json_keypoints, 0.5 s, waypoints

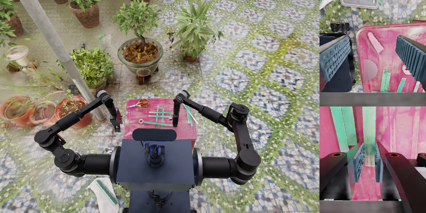R 449 -118 41, 1 -1 -100, 100 -10 1, 14. L 370 307 144, 0 1 -100, 100 1 0, 64. Camera -198 -40 1317, 54 4 -84, 3 -100 -2
{"right": {"points": [448.3, -116.6, 161.0, 432.0, -115.9, 40.9, 466.1, -119.3, 41.1]}, "left": {"points": [369.9, 305.9, 264.2, 411.6, 307.0, 144.1, 327.7, 306.3, 144.3]}}

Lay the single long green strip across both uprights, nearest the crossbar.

{"right": {"points": [451.3, -107.7, 159.9, 436.5, -106.9, 39.8, 467.7, -108.6, 40.0]}, "left": {"points": [370.2, 305.9, 264.2, 412.7, 307.1, 144.0, 326.7, 306.2, 144.3]}}
